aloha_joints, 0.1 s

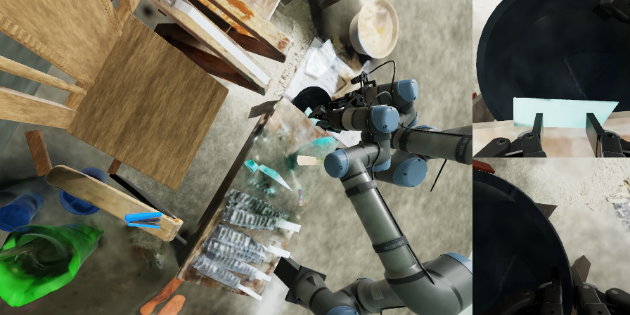R joints -107 -108 -154 1 108 25, 293 -444 429, 22 26 -94, -62 -70 -35, 12. L joints -140 -132 -78 -59 90 47, 364 -331 493, 0 1 -100, -99 14 0, 44. Camera 967 3 1313, -41 -6 -91, -80 -45 39
[-2.441, -2.311, -1.370, -1.029, 1.576, 0.822, 0.50, -1.870, -1.892, -2.686, 0.017, 1.893, 0.436, 0.14]

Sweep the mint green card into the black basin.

[-2.448, -2.304, -1.339, -1.069, 1.576, 0.814, 0.50, -1.870, -1.892, -2.686, 0.017, 1.893, 0.436, 0.00]
